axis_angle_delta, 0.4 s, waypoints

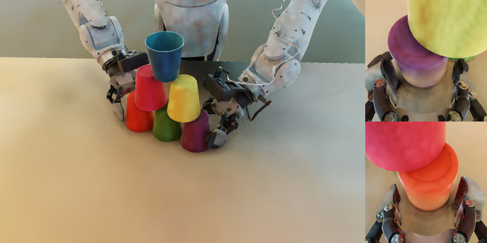R 349 -121 26, 75 46 -48, 52 -86 0, 86. L 414 30 25, 45 -75 -47, -86 -52 0, 83. Camera 959 -10 595, -71 0 -70, 0 100 1

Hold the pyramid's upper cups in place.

right position: 0.2 0.1 0.3; rotation: 0.48 -0.86 -0.17 0.9; gripper: 8.7
left position: 0.3 -0.1 0.4; rotation: -0.53 -0.46 -0.72 1.1; gripper: 8.4
